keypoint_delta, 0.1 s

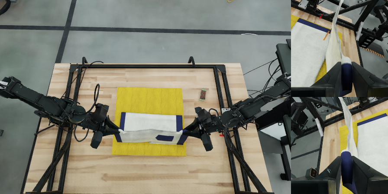R 163 770 189, -91 40 -15, 3 41 91, 12. L -120 767 194, 89 42 -20, -1 -41 -91, 12. Camera 1041, 0 91 41, 100 0 0

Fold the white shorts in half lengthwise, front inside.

R500503500500505510500495488 L500505500500503508500494487
